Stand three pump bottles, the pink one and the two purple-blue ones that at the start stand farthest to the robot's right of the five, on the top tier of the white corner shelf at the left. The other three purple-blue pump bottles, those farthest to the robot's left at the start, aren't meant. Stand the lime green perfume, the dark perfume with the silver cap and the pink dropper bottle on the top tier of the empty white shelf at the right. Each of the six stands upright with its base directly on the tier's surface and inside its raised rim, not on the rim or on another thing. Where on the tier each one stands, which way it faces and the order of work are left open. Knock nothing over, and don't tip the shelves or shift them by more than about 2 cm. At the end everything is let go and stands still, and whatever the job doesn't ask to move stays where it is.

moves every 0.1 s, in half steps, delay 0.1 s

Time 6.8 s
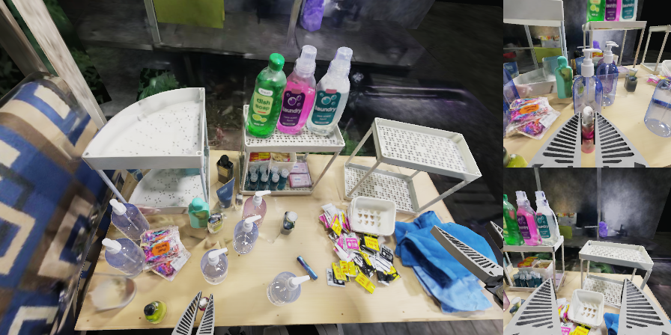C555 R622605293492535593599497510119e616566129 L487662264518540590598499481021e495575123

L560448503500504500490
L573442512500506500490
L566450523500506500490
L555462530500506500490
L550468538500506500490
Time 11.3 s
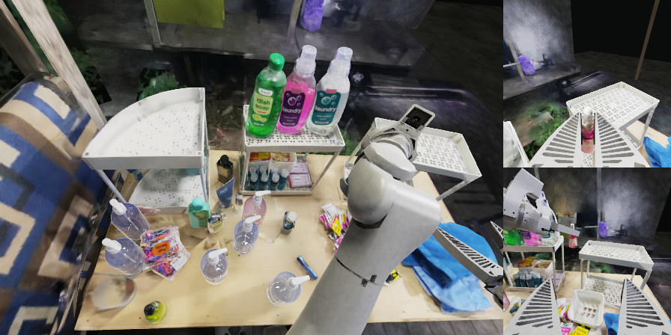C555 R622605293492535593599497510119e616566129 L608600355562541567573499432021e514593234

L568496540502510500490e506456555
L564504539502510500490e500454554
L553510544502508500490
L531504528
L530506517
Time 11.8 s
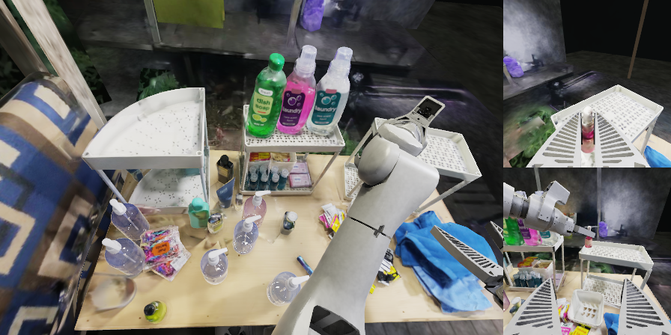C555 R622605293492535593599497510119e616566129 L621603363567541562569499427021e517584243

L530520517502504498490e493476525
L530522515500506498490e489472529
L504510521
L505508513
L508514505
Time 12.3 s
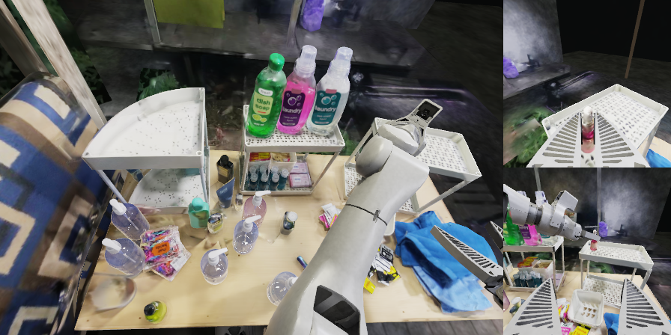C555 R622605293492535593599497510119e616566129 L626608366568541561567499425021e516580248

L508514503
L508510503e487490511
L508508501e485488512
L495506511
L497506508
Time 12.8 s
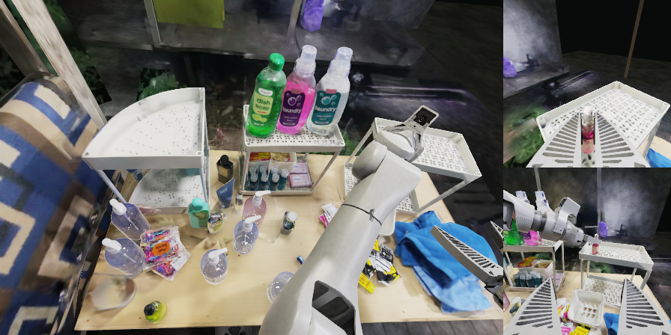C555 R622605293492535593599497510119e616566129 L627613367568541560566499425021e515578249

L504506504
L504506502
L502506500e489490509
L502506500e489490509
L494504503
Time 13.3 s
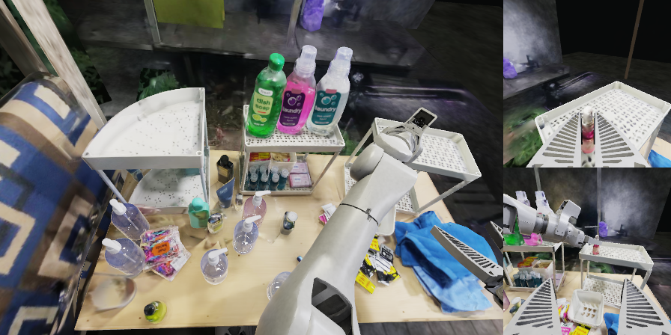C555 R622605293492535593599497510119e616566129 L629613367569540560566499425021e515577250

L494504503
L494504503
L494504501
L496504502
L498504502
L498504500
L498504500
L498504500
L498504500500502500538
L496504498500502500538
